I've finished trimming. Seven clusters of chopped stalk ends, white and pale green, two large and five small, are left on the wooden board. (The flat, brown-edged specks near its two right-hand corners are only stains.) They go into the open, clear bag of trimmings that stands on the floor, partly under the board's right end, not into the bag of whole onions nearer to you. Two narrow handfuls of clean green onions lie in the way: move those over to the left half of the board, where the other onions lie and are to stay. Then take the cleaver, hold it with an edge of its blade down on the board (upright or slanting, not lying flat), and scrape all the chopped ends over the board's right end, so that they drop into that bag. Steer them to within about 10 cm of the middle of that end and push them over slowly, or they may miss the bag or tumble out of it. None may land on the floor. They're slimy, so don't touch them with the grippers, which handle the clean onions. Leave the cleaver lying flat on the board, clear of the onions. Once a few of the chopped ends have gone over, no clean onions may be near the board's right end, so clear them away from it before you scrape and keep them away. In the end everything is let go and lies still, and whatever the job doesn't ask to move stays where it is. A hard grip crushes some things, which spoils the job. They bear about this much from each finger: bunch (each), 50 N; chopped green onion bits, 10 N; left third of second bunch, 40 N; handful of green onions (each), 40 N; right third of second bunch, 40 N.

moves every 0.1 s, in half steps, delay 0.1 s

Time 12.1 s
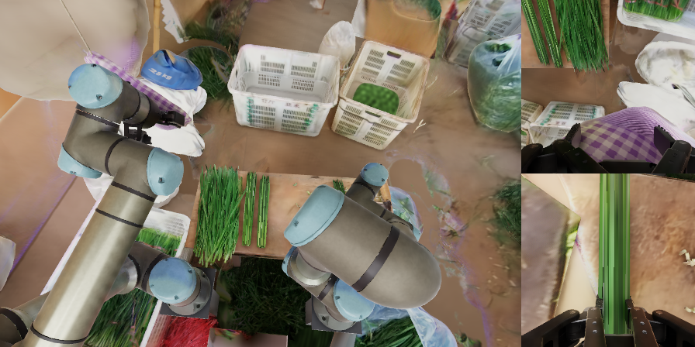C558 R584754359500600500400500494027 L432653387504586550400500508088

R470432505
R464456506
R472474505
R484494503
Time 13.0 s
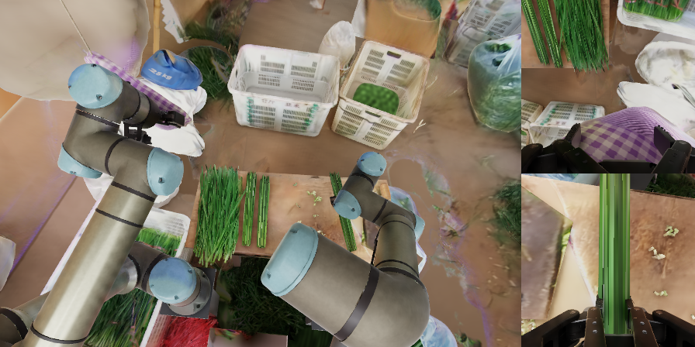C558 R578743360500600500400500494027 L432653387504586550400500508088

R426500505500504500490
R394502507500506500490
R364502506500508500490
R356500509500508500490
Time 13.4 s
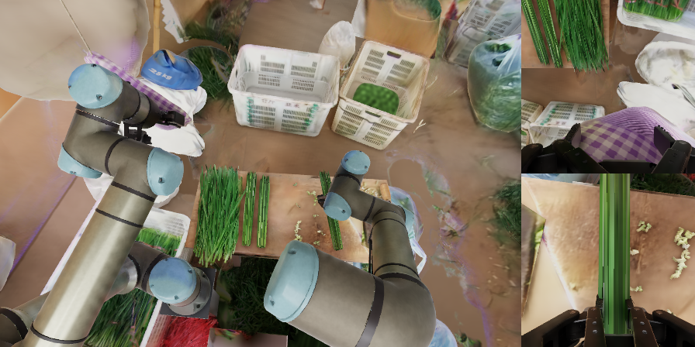C558 R564743361500600500400500497027 L432653387504586550400500508088

R350500511500508500490
R350500511500508500490
R350502511500508500490
R350500511500508500490
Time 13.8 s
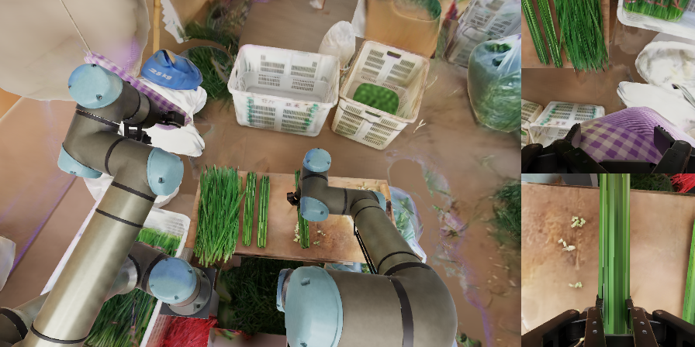C558 R537743363500600500400500502027 L432653387504586550400500508088

R384534509500506500490
R418566506
R466576502
R486558499
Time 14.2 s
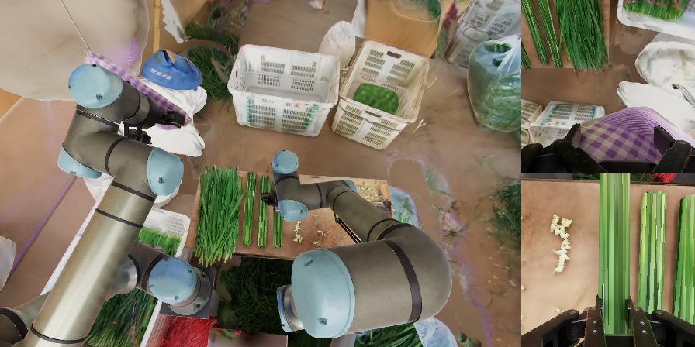C558 R517750364500600500400500505027 L432653387504586550400500508088

R502538498
R500530498
R500518500500502498515
R500512500500502498515
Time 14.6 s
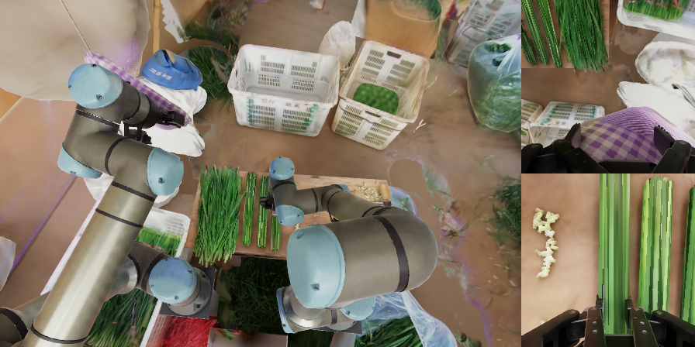C558 R516757364500600500400500505027 L432653387504586550400500508088

R502504500500500500515
R502502500500500500509
hold
hold
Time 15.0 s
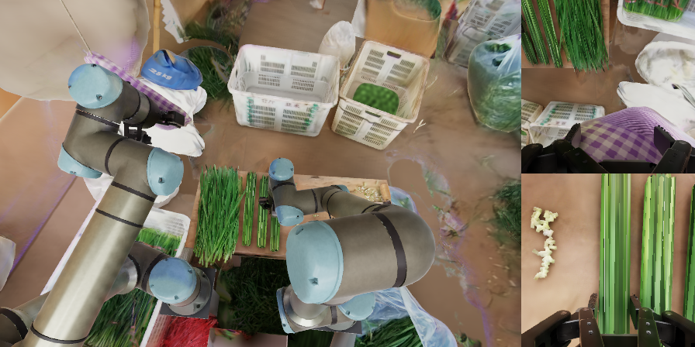C558 R516758364500600500400500506042 L432653387504586550400500508088

R500488500
R500474500
R508436502
R516410503498500500500
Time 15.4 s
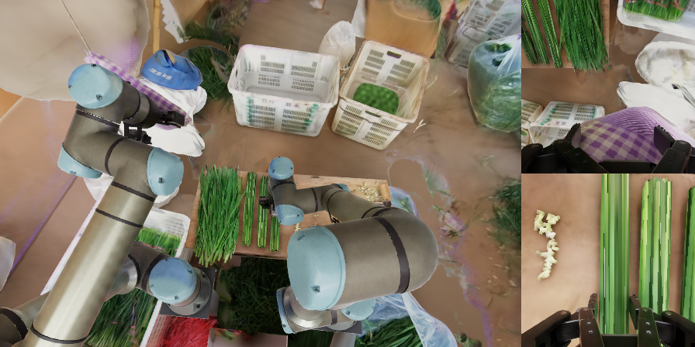C558 R516755364500600500400500506042 L432653387504586550400500508088

R561416513492498500510
R599444521486498501510
R631476526484498501510
R633486528484500501500
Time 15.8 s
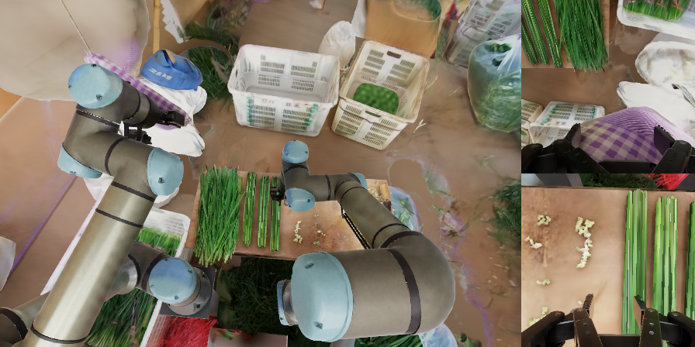C558 R529742366500600494400500505052 L432653387504586550400500508088

R637496528482500501500
R639496527482500501500
R639496525482498501500
R639496525482498501500
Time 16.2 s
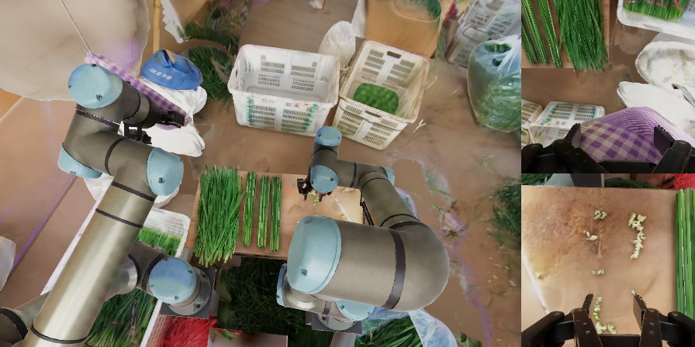C558 R557741372499598482400500504052 L432653387504586550400500508088

R637496528482498501500
R637498528482498501500
R637496528482498501500
R639496525482498501500
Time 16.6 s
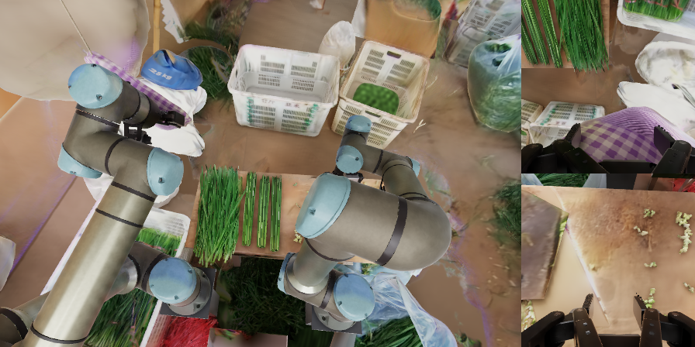C558 R579740376499596472400500503052 L432653387504586550400500508088

R639496525482500499500
R639498525482500499500
R637498528482498501500
R637496528482498501500
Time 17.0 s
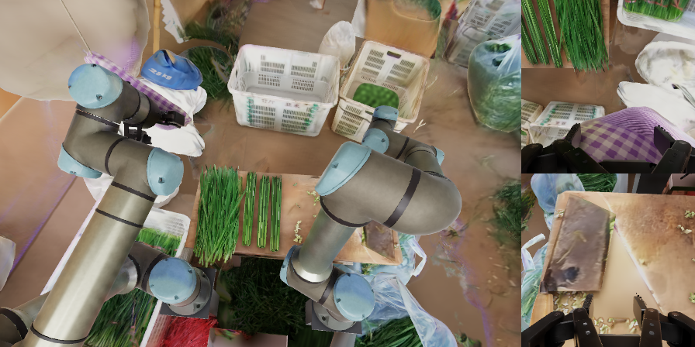C558 R604740381499592461400500502052 L432653387504586550400500508088

R625496524482498501500
R613498521484500501500
R581500514488500501500
R559500509492500500500
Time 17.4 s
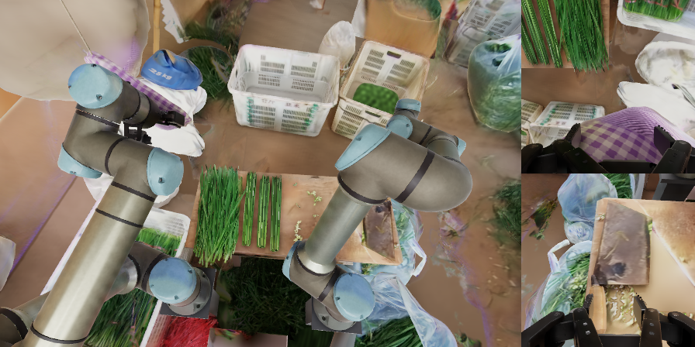C558 R626739386499588452400500501052 L432653387504586550400500508088

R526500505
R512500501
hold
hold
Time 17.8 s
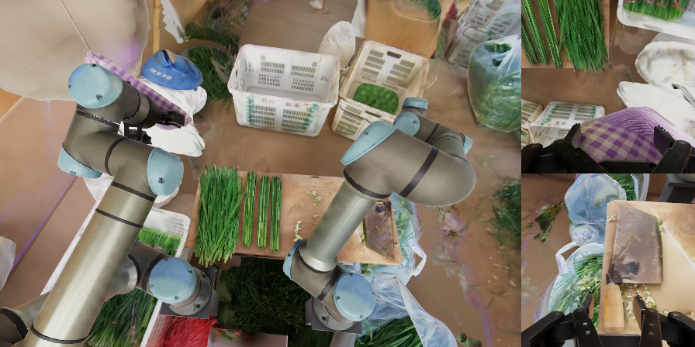C558 R631739386499586450400500501052 L432653387504586550400500508088

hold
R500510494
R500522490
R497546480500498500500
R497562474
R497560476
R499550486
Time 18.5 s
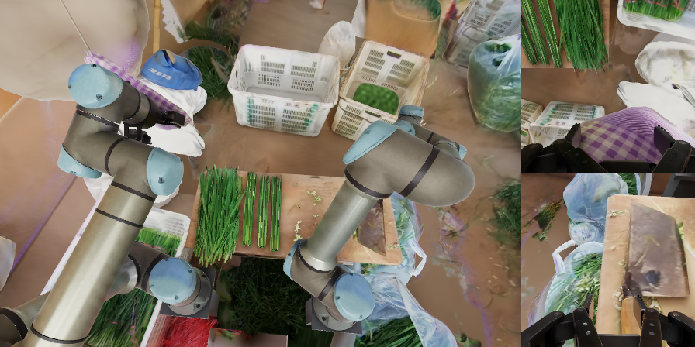C558 R631747383500586450400500500052 L432653387504586550400500508088

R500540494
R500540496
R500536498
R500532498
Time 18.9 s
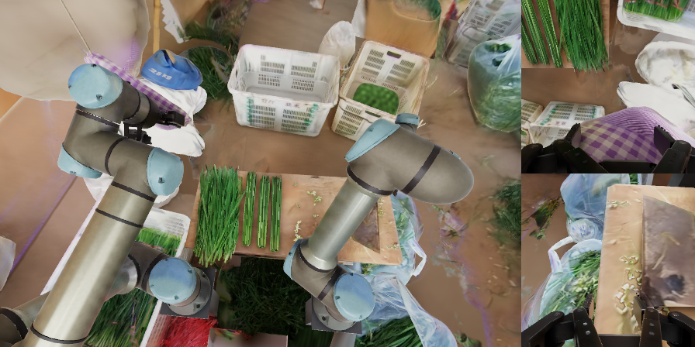C558 R631755382500586450400500500052 L432653387504586550400500508088

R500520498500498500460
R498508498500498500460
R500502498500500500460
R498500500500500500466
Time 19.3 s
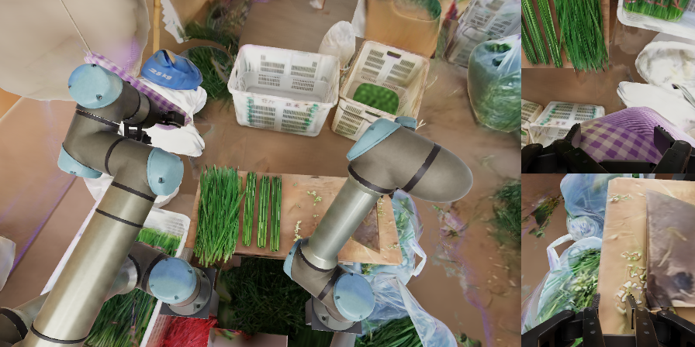C558 R631758382500586450400500500026 L432653387504586550400500508088

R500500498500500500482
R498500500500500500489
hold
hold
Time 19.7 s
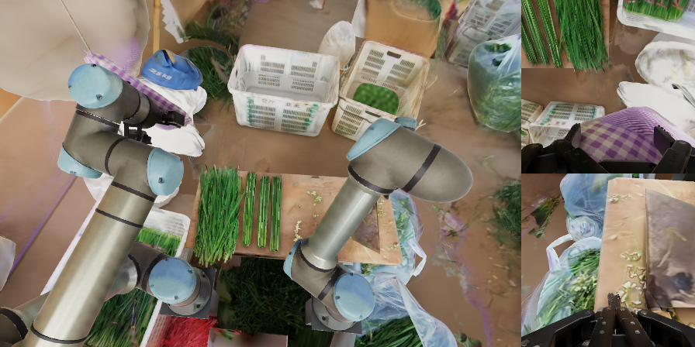C558 R631758382500586450400500500000 L432653387504586550400500508088

hold
R500488500500500500530
R500476500500500500530
R492450506500500500540
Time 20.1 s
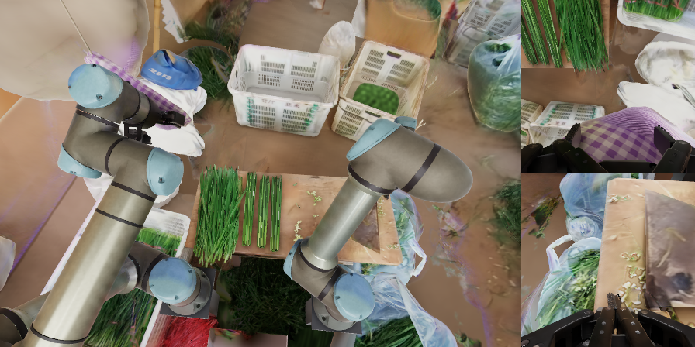C558 R631757382500586450400500500008 L432653387504586550400500508088

R487432513500500500538
R459446530502502500525
R440472541502504500511
R442494539
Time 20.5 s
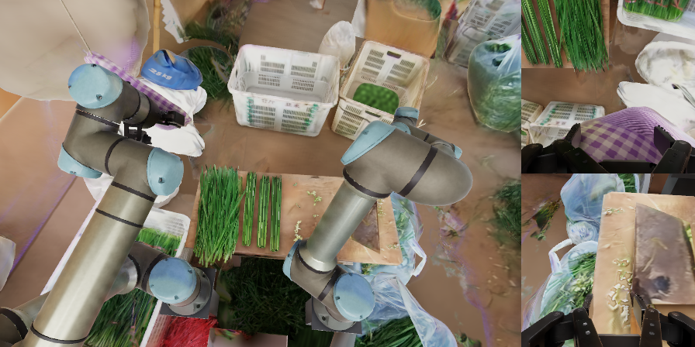C558 R624747386499587450400500501052 L432653387504586550400500508088

R463494526500504500500
R484500511
R494500504
hold
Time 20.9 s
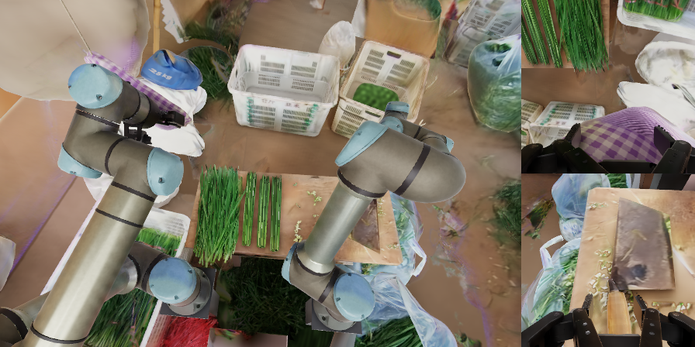C558 R620746389499587450400500502052 L432653387504586550400500508088

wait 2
R494510500498496500500
R488520501498494500500
R488530501500494500500
R490536500500496500500
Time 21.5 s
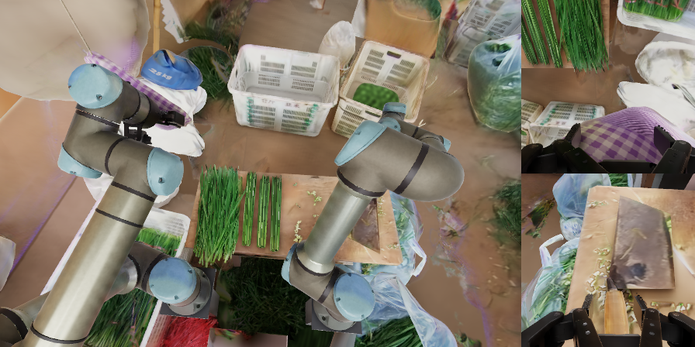C558 R619748389500587450400500500052 L432653387504586550400500508088

R494538500
R496540500
R500534498
R500530498
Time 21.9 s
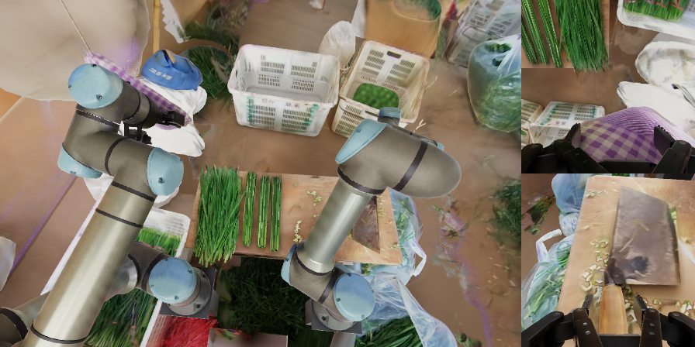C558 R618755390500587450400500499052 L432653387504586550400500508088

R500518498500500500460
R500508498500500500460
R500502498500500500460
R500500498500500500466
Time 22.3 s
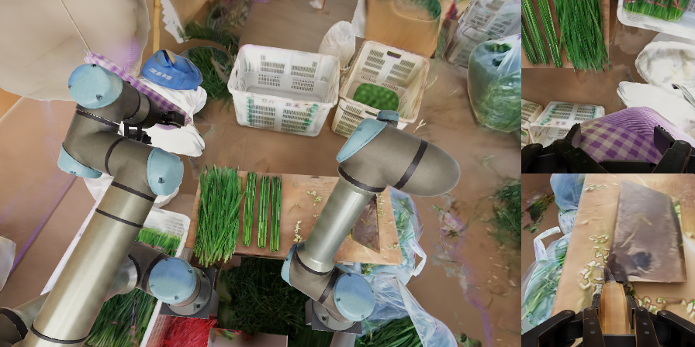C558 R618758390500587450400500499034 L432653387504586550400500508088

R500500498500500500466
R500500498500500500466
R500494498498500492490
R498490498495500484490
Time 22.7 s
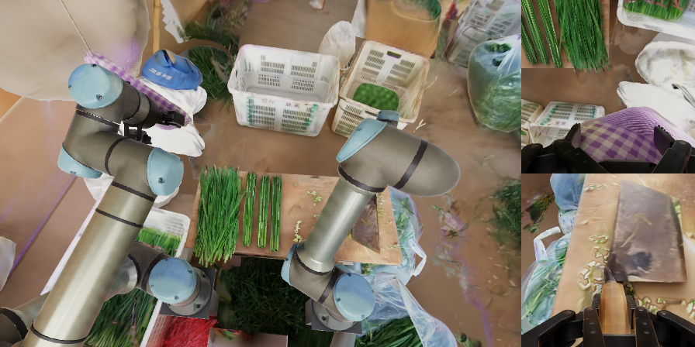C558 R618758390501587450400500499034 L432653387504586550400500508088

R494474500492500464490
R492462500490500450490
R486450503487500437490
R482448503485502433490
